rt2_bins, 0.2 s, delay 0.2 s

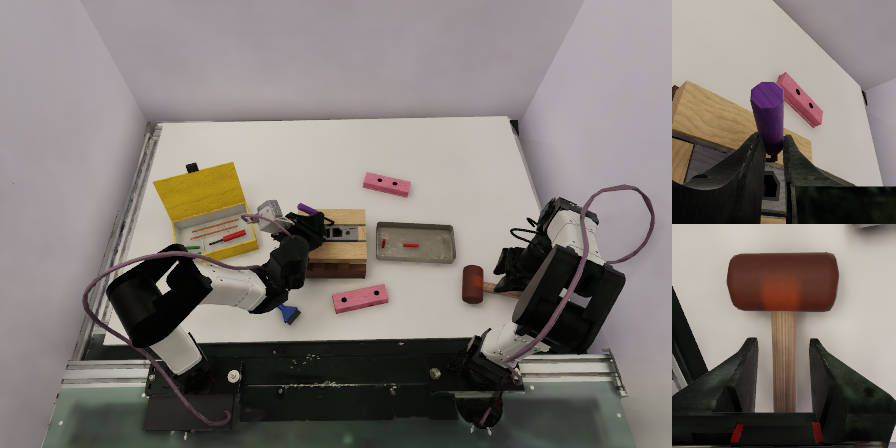R 198 -391 67, -9 2 -100, 97 -21 -9, 45. L 332 42 139, 99 -11 -12, 1 -69 72, 15. Camera -177 -4 944, 52 0 -85, -1 -100 0

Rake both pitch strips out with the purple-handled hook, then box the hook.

0 128 128 128 128 128 128 129 128 127 128 129 129 127 255
